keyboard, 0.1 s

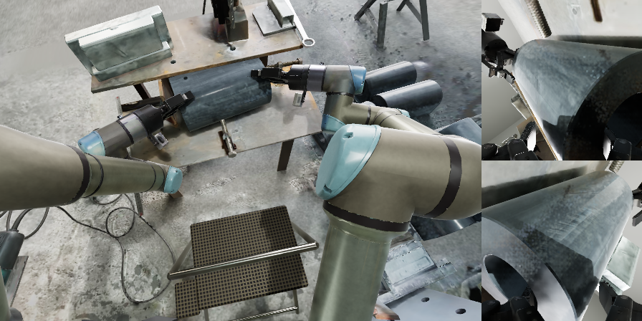R 19 596 612, -93 19 32, -34 -77 -53, 70. L -204 593 518, 65 25 72, -56 80 23, 70. Camera 730, -5 89 45, 100 5 0

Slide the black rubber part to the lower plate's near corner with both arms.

R> r3 L> f1 s1 x1
